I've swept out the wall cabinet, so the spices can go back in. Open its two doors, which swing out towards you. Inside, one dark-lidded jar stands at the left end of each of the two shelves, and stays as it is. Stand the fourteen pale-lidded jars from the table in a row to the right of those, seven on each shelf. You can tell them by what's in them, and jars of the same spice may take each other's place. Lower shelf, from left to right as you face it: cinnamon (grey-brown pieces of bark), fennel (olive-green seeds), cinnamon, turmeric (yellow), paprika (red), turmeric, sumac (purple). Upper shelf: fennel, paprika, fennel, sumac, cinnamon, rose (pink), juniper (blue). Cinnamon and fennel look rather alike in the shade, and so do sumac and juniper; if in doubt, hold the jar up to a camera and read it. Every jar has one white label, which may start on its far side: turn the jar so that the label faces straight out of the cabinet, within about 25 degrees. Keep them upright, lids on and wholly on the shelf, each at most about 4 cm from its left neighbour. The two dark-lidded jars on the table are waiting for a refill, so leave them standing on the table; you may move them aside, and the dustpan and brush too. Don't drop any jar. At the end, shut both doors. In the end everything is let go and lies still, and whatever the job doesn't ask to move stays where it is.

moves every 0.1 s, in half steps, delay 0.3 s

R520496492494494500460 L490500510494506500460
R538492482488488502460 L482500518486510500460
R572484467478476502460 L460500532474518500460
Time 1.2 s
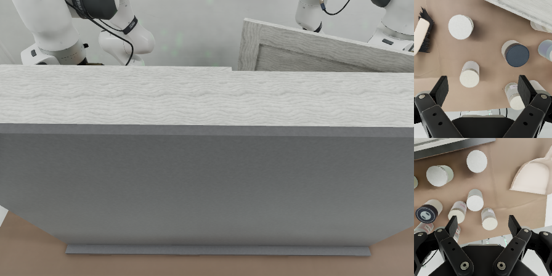C552 R416631379494600505402494521087e411584492 L607624379496600497400497503087e611583497

R598478459470468502472 L442500548466526502474
R624472453460460502486 L416498567456532504489
R638470453452454502500 L401498577450536506500
R646470459448450500500 L389500577446538508500
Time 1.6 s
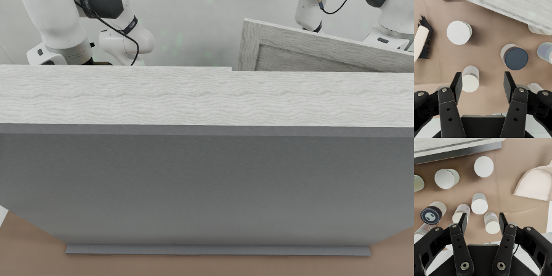C552 R423630375495600498401496515052e412584492 L604624378496600491400497508051e610582502

R646472465444450500500 L383504573446538510500
R640476473444452496500 L380506563446536514500
R636482477446454494500 L378506555448536516500
R632488485448458490500 L378504547450534518500
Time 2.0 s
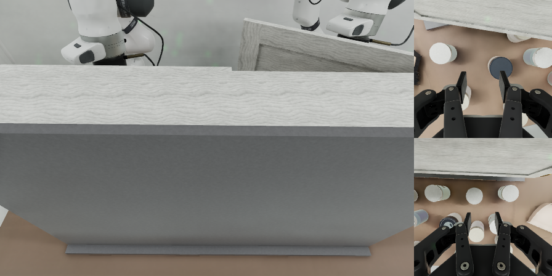C552 R447626364502596474400500493044e414583495 L587623384489595470404497527045e608582521

R630492491450460484500 L376500541452534518500
R624496501452462480500 L382498535458532518500
R616500507456466480500 L388496531462530518500
R590502513464474482500 L408494525468524516500
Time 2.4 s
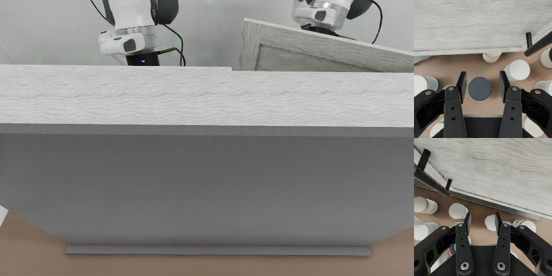C552 R471623358515585449405499470044e416582500 L567623389473582450411498545045e609585538

R572502517472478484500 L426494521472520514500
R540498518482486490500 L458494518482512510500
R516494516490494494500 L484492514488506506500
R502492514494498498500 L500492510492504504500
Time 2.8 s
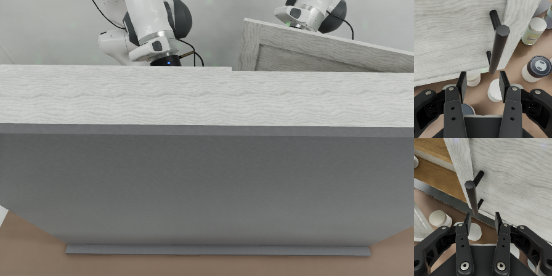C552 R490623356533570436411500454044e417582502 L549623392458570442418499558045e614586541

R498490512 L506490508494502502500
R496492512 L506490508494502502500
R496492514 L504492510
R496494514 L504492510
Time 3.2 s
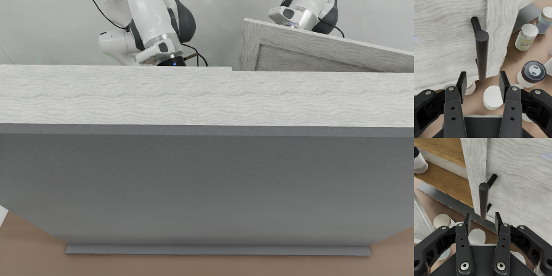C552 R493624356537565434413500451044e417582502 L545623393455566440420500560045e615586541

R496496512 L504496512
R498498508 L504496510
R498500504 L502498506
hold
